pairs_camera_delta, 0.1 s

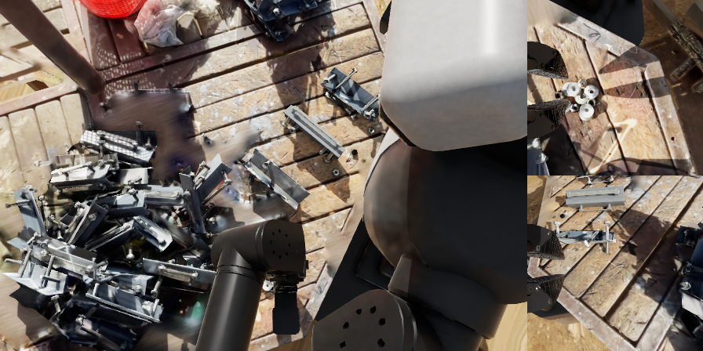R 267 -324 1116, -26 57 78, 54 -59 60, 18. L 40 210 1109, 0 30 95, -100 -1 0, 26. Camera 1165, 0 -17 -99

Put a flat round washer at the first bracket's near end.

R: position x=+0 y=+0 z=+0 rotation rx=+0.1 ry=+0.0 rz=+0.0 grip=+1 | L: position x=-3 y=+2 z=+0 rotation rx=-0.2 ry=-0.1 rz=+0.5
